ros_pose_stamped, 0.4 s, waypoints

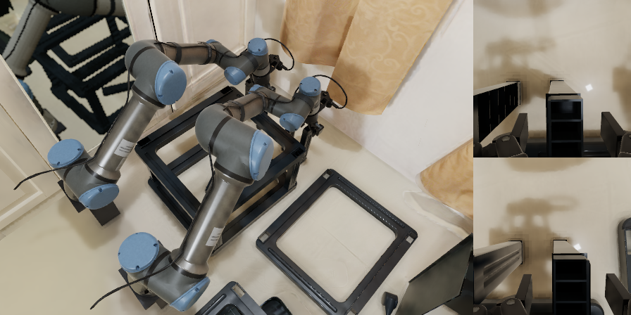R 829 -140 244, 20 0 -98, 0 -100 0, 60. L 828 130 242, 20 0 -98, 0 -100 0, 62. Camera -25 -670 1494, 36 41 -84, 76 -65 0
right_pose: {position: {x: 0.8285, y: -0.1405, z: 0.2440}, orientation: {x: -0.995, y: -0.001, z: -0.102, w: 0.001}}
right_gripper: {position: 0.0604}
left_pose: {position: {x: 0.8276, y: 0.1296, z: 0.2421}, orientation: {x: -0.995, y: -0.001, z: -0.098, w: 0.000}}
left_gripper: {position: 0.0620}

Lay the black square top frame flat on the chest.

right_pose: {position: {x: 0.8196, y: -0.1708, z: 0.3572}, orientation: {x: -0.994, y: -0.001, z: -0.105, w: -0.002}}
right_gripper: {position: 0.0871}
left_pose: {position: {x: 0.8119, y: 0.1098, z: 0.3566}, orientation: {x: -0.995, y: 0.002, z: -0.102, w: 0.000}}
left_gripper: {position: 0.0874}
